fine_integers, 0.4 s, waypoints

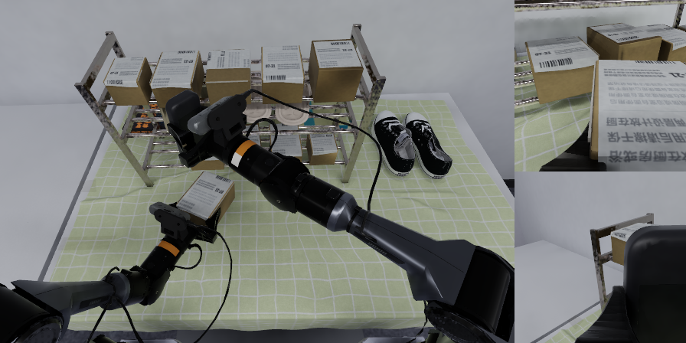R 363 145 397, 63 77 -2, 77 -63 -9, 62. L 322 160 149, 90 -39 -19, -40 -92 0, 77. Camera -5 7 749, 58 3 -82, 0 -100 -3
36307,14538,39667,-17279,-7254,-16147,6200,32206,15998,14887,21945,-4547,18059,7677

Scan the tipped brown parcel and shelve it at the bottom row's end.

36195,14450,39940,-17239,-7276,-16161,2103,32874,16049,16835,21197,-4279,18877,5940
